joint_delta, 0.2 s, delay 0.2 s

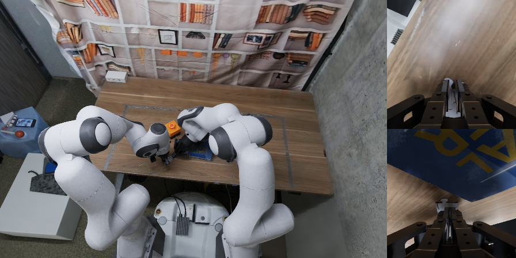R joints 18 35 9 -118 55 129 -9, 407 111 23, -42 58 -70, -82 -58 1, 1. L joints 53 24 -54 -153 58 156 138, 370 168 22, -1 2 -100, 84 54 0, 10. Camera -168 -22 1219, 54 3 -84, 6 -100 1

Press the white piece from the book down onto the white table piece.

R502508499504500507499499 L524493473495486496509503
